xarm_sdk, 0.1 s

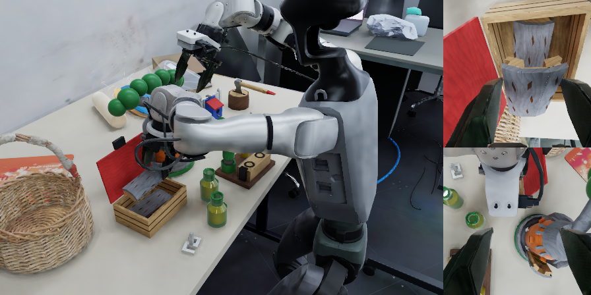R 314 23 261, 18 58 -79, 98 -14 11, 57. L 322 159 102, 14 21 -97, -98 15 -11, 49. Camera -125 688 609, 39 -74 -55, -88 -47 1
right.set_servo_cartesian([314.4, 23.2, 260.7, 171.8, -36.8, 86.7])
right.set_gripper_position(597)
left.set_servo_cartesian([321.7, 159.4, 102.0, -173.7, 13.0, -97.4])
left.set_gripper_position(504)

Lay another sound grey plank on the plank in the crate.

right.set_servo_cartesian([314.6, 23.0, 260.8, 171.7, -36.7, 86.8])
right.set_gripper_position(600)
left.set_servo_cartesian([323.0, 156.8, 76.9, -173.3, 13.0, -98.2])
left.set_gripper_position(73)
